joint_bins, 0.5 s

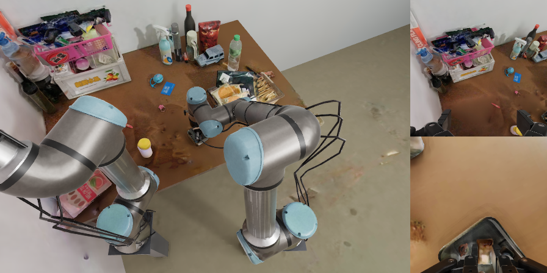R joints 114 -68 113 -135 -90 -63, 437 31 22, 0 0 -100, -100 5 0, 21. L joints -23 -91 -29 -137 63 -117, 372 531 722, 49 0 -87, 2 -100 2, 87. Camera -152 8 1055, 49 -1 -87, -2 -100 0

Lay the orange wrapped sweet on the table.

128 121 125 139 128 128 1 128 128 128 128 128 128 254
